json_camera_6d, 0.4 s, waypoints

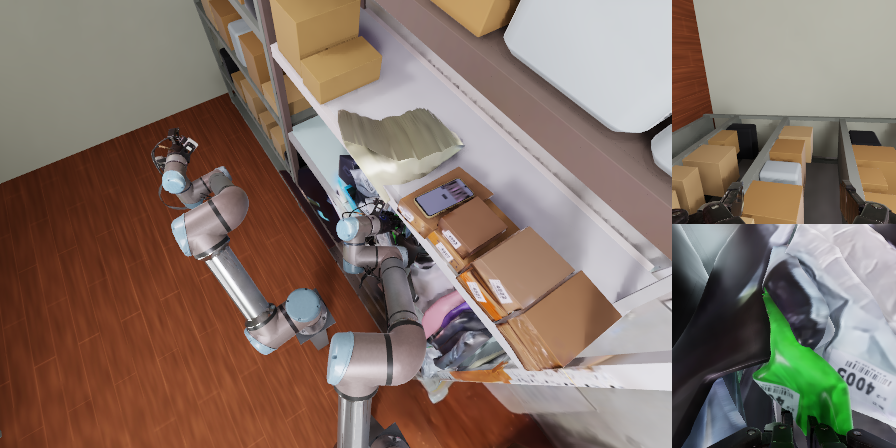R 262 -14 1243, 75 -11 65, -51 -72 47, 12. L -673 -379 1357, -21 -75 62, -7 -63 -78, 78. Camera 1403, 0 -44 -90
{"right": {"position": [0.262, -0.014, 1.243], "rotation": [-0.422, 0.685, 0.593, -0.511, -0.721, 0.469], "gripper": 0.012}, "left": {"position": [-0.673, -0.379, 1.357], "rotation": [-0.975, 0.209, -0.082, -0.068, -0.626, -0.777], "gripper": 0.078}}

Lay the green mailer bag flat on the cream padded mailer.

{"right": {"position": [0.241, -0.004, 1.235], "rotation": [-0.422, 0.686, 0.593, -0.512, -0.720, 0.469], "gripper": 0.000}, "left": {"position": [-0.673, -0.379, 1.357], "rotation": [-0.975, 0.208, -0.082, -0.069, -0.627, -0.776], "gripper": 0.079}}
